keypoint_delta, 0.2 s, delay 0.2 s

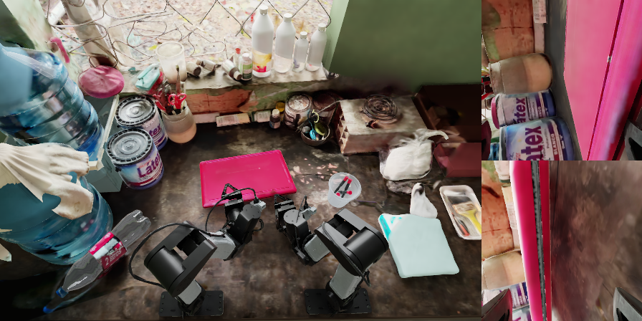R 114 926 438, -27 39 88, 10 92 -38, 70. L -62 874 446, -25 30 92, 8 95 -29, 97. Camera 984, -2 82 57, 100 3 0

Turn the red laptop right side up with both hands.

R492501549508501500505494505 L499498501498496500502505499
